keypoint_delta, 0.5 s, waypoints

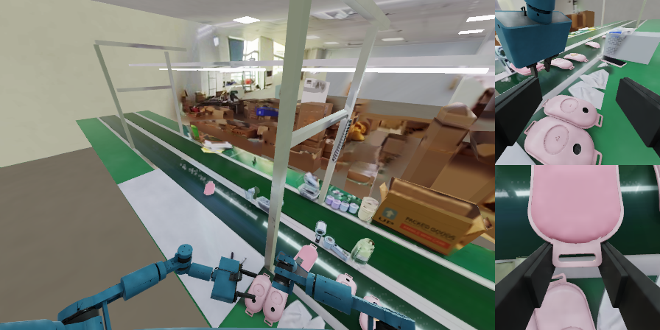R 242 848 452, 34 88 34, 70 1 -71, 38. L 27 764 351, 96 24 -12, -13 6 -99, 68. Base. Camera 949, 0 50 87, 100 -1 0

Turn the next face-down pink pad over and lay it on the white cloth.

R502498499527501472473500527 L500500500501500505499500496 B499499498
